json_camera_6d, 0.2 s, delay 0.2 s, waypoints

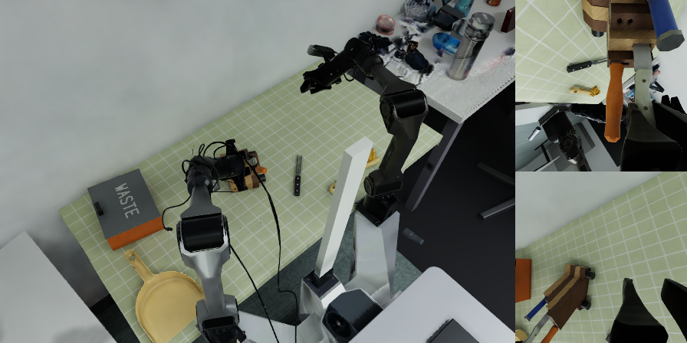R 162 -265 1355, -54 34 77, 81 -3 58, 33. L -19 -26 1215, 56 -12 82, -25 -97 3, 18. Camera 1147, 0 -61 -79
{"right": {"position": [0.162, -0.265, 1.355], "rotation": [-0.218, -0.941, 0.258, 0.811, -0.028, 0.584], "gripper": 0.033}, "left": {"position": [-0.019, -0.026, 1.215], "rotation": [-0.789, 0.218, 0.574, -0.249, -0.968, 0.025], "gripper": 0.018}}

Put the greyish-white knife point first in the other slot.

{"right": {"position": [0.162, -0.264, 1.354], "rotation": [-0.219, -0.942, 0.256, 0.811, -0.029, 0.584], "gripper": 0.033}, "left": {"position": [-0.024, -0.028, 1.239], "rotation": [-0.789, 0.211, 0.578, -0.246, -0.969, 0.018], "gripper": 0.005}}
